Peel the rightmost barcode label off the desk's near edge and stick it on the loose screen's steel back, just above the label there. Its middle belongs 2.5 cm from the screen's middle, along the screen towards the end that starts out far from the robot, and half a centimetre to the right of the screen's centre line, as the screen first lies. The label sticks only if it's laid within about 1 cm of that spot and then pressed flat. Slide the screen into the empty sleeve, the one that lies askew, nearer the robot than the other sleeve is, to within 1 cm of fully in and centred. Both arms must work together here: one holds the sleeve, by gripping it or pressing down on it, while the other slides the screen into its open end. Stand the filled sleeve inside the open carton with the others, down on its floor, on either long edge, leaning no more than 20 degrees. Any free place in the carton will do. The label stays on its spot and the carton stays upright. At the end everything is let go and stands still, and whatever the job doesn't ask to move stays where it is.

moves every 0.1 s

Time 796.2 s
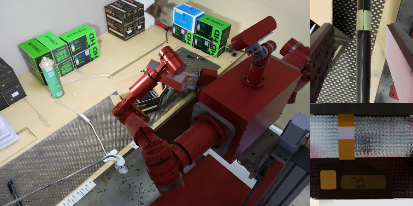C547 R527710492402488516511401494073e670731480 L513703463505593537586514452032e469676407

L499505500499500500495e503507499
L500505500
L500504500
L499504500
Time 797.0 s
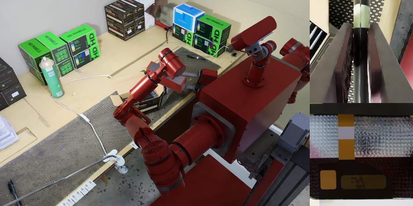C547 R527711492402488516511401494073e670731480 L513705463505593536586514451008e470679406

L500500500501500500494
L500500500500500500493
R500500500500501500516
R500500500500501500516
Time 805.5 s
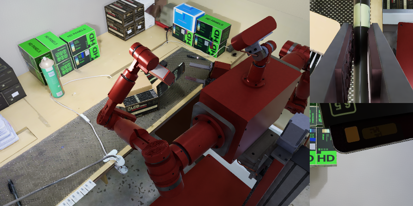C547 R538693487403484518515402490078e675731463 L511688464535583544573505432008e456676398

R506490506509506506468
R506491506509506506474
R504491507508506505468
R503491507507505505475
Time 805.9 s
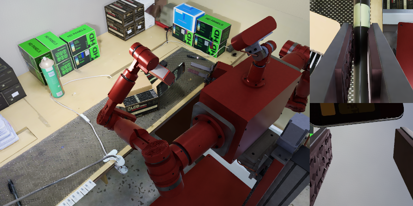C547 R540689490407473524521405477034e676731466 L511688464535583544573505432008e456676398

R499493506505503504482
R494496507503502502488
R496497504501501500495
R495498503500500500493
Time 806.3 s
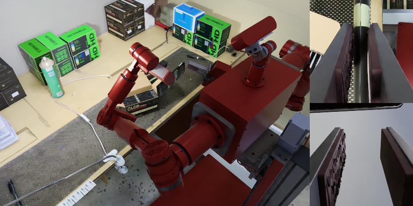C547 R539687492408470525523407473019e674731468 L511688464535583544573505432008e456676398

R494499505500500500493
R495498504
R495498503500500500495
R494498502500500500495
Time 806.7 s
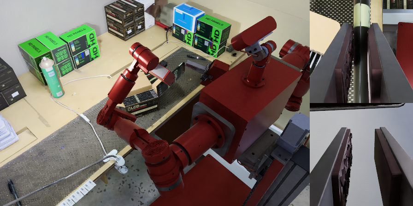C547 R536687494408470525523407472013e671732469 L511688464535583544573505432008e456676398

R494499502
R495500500
R497500497
R497500497
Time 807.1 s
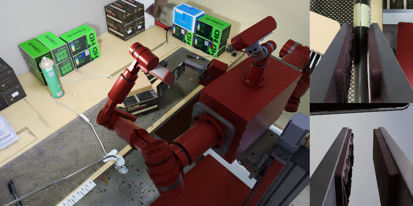C547 R535686494408470525523407473012e669733468 L511688464535583544573505432008e456676398

R497501498
R497501497
R498500497
R498501498
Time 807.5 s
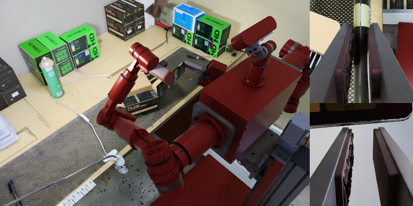C547 R533687492408470525523407473012e668733467 L511688464535583544573505432008e456676398

R498501498
R498500498
R499500498
R499501498
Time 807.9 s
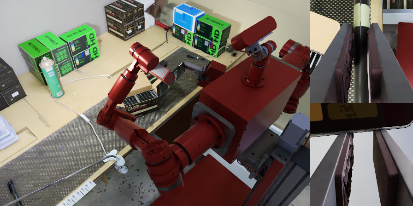C547 R533687492408470525523407473012e667734466 L511688464535583544573505432008e456676398

R498501498
hold
R499500499
R498500499
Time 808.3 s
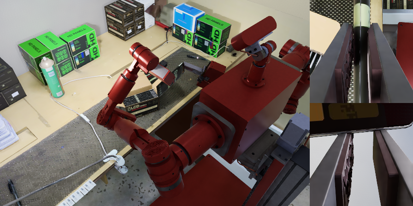C547 R532687491408470525523407473012e667734466 L511688464535583544573505432008e456676398

R498500498
R498500498
R499501499
R499501499
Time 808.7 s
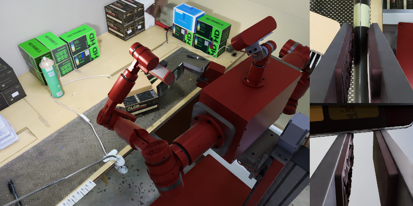C547 R531687490408470525523407473012e666734465 L511688464535583544573505432008e456676398

hold
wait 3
R498500498
R497501497
R497501496
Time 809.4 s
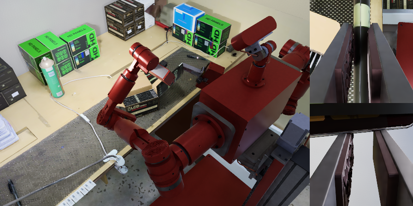C547 R530688489408470525523407473012e665734464 L511688464535583544573505432008e456676398

R497501496
R497501497
R497500497
R496500497
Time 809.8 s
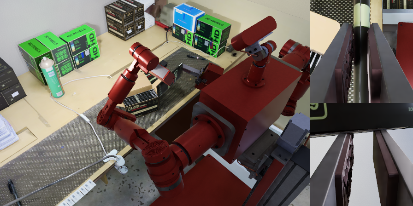C547 R529688488408470525523407473012e664735463 L511688464535583544573505432008e456676398

R496501497
R498501498
hold
R503499501
R506499502
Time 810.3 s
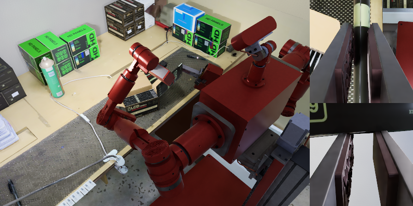C547 R529688488408470525523407472012e664735462 L511689464535583544573505432008e456676398

R504500502
R504500502
R506499504
R505499503
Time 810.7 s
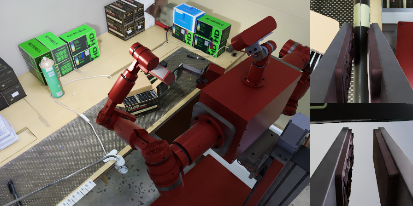C547 R531688489408470525522407472012e666734463 L511689464535583544573505432008e456676398

R505499501500500500520
R505500499500500500520
R505500499500500500507
R503500499
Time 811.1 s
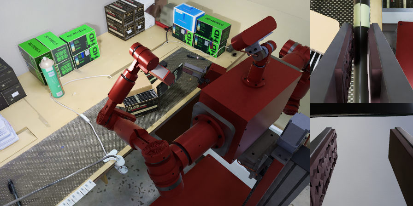C547 R533688488408470525522407472031e668734464 L511689464535583544573505432008e456676398

R503500499500500500531
R503500498500500500531
R503500498499500500516
R503500498
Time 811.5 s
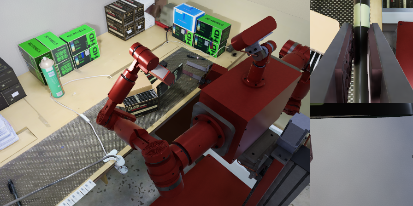C547 R534688487408471525522406472062e669733463 L511689464535583544573505432008e456676398

R502500498
R502500499
R502500499
R501500499500500501532
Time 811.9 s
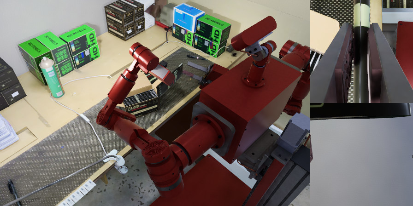C547 R535688487408470525523406473070e670733462 L511689464535583544573505432008e456676398

R501500499500500501532
R502500499500500500516
R502500499
R502500499
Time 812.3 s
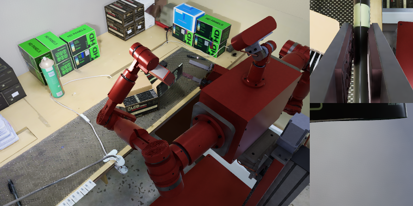C547 R535688486408470525523407473094e671733462 L511689464535583544573505432008e456676398

R502500498
R502500498
R502500499
R502500499
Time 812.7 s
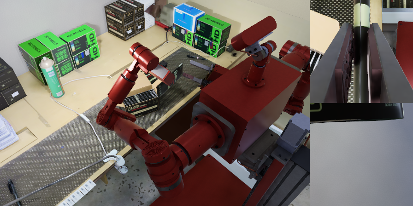C547 R536688486408470525523406473094e672732462 L511689464535583544573505432008e456676398

hold
hold
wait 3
L498499501e500499500
L492499503501502501493e498499499
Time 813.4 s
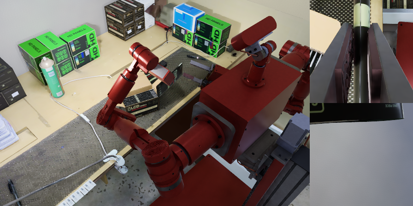C547 R536688486408470525523406473094e672732462 L510688464535583544573506432008e455676398

L484499505502503503493e497500497
L476499507502504503493e495500496
L471499508502506503493e494500495
L467499507503507503493e493500494
